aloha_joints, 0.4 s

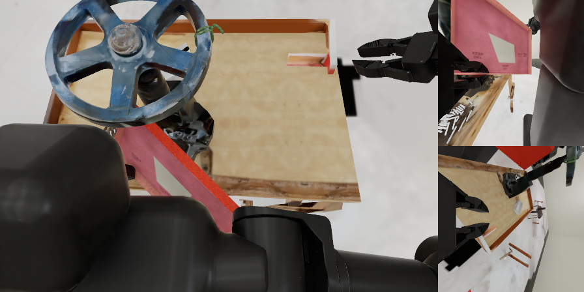R joints 4 -67 -23 -90 -31 20 83, 440 -449 211, 39 72 -57, 88 -47 0, 28. L joints -84 84 -120 -135 -45 -24 4, 218 63 102, 7 -91 -42, -2 42 -91, 3. Camera -1 -201 854, 35 7 -93, 2 -100 -7
[-1.470, 1.471, -2.087, -2.359, -0.792, -0.413, 0.077, 0.04, 0.070, -1.171, -0.395, -1.569, -0.544, 0.356, 1.441, 0.30]

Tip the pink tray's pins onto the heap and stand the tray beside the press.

[-1.259, 1.308, -1.885, -2.385, -0.736, -0.314, -0.044, 0.00, 0.070, -1.171, -0.395, -1.569, -0.544, 0.356, 1.441, 0.31]
